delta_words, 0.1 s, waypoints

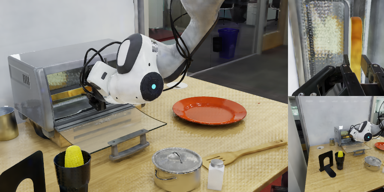R -184 380 1108, -59 28 76, 17 96 -22, 27. Camera 519, 0 34 94, 100 0 0

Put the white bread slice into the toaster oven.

R right 42 up 26 near 51 tipaway 0 open 1
